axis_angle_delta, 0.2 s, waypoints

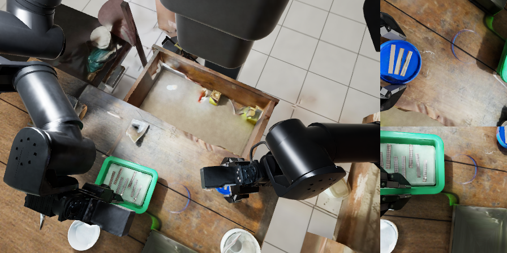R 449 -71 66, -4 22 -97, 99 12 -1, 11. L 259 179 32, 14 -25 -96, -88 -48 0, 80. Camera 340 100 691, -27 -13 -96, -43 90 0

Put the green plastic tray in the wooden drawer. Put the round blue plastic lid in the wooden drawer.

right position: -3.0 -0.7 3.4; rotation: -0.03 -0.96 -0.29 0.9; gripper: 0.0
left position: -4.5 -1.1 1.9; rotation: -0.90 0.01 -0.43 0.3; gripper: 6.0
